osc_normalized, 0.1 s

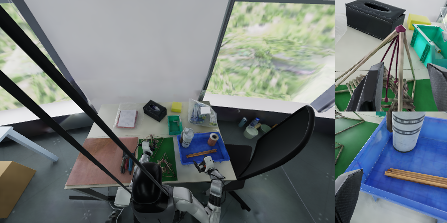R 231 -290 142, 83 38 -41, 41 -91 -2, 82. L 371 46 149, 97 -19 -13, -17 -97 16, 40. Camera -96 -67 1002, 66 -1 -75, -1 -100 0

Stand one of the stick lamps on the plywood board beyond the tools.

[0.000, 0.000, 0.000, 0.000, 0.000, 0.000, -1.00, 0.008, -0.002, -0.003, 0.000, 0.000, -0.007, 0.34]
